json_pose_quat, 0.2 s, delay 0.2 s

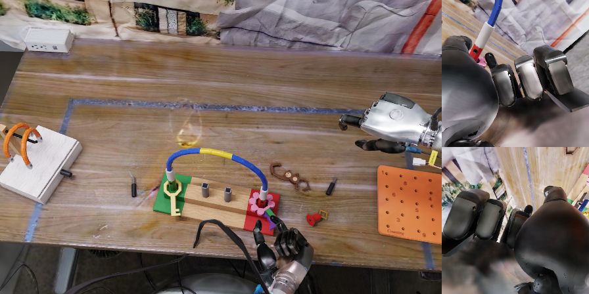R 510 -274 327, 30 34 -89, -54 -71 -45, 32, tips -2 -141 244, -2 -183 244, 9 -146 145, 33 -145 138, 48 -147 128. L 379 -110 130, 89 46 9, 46 -84 -27, 28, tips -37 150 231, -36 186 231, -13 155 133, 7 158 128, 24 168 121. Camera -8 -32 1105, 51 4 -86, 8 -100 0
{"right": {"position": [0.510, -0.274, 0.327], "rotation": [0.214, -0.919, 0.317, -0.092], "gripper": 0.032, "thumb": [-0.002, -0.141, 0.244], "index": [-0.002, -0.183, 0.244], "middle": [0.009, -0.146, 0.145], "ring": [0.033, -0.145, 0.138], "little": [0.048, -0.147, 0.128]}, "left": {"position": [0.379, -0.110, 0.130], "rotation": [0.271, -0.670, -0.068, -0.688], "gripper": 0.028, "thumb": [-0.037, 0.150, 0.231], "index": [-0.036, 0.186, 0.231], "middle": [-0.013, 0.155, 0.133], "ring": [0.007, 0.158, 0.128], "little": [0.024, 0.168, 0.121]}}

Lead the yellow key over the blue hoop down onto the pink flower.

{"right": {"position": [0.490, -0.246, 0.298], "rotation": [0.203, -0.924, 0.284, -0.156], "gripper": 0.034, "thumb": [-0.001, -0.141, 0.244], "index": [-0.001, -0.183, 0.244]}, "left": {"position": [0.371, -0.046, 0.144], "rotation": [0.238, -0.759, -0.011, -0.606], "gripper": 0.031, "thumb": [-0.036, 0.151, 0.231]}}
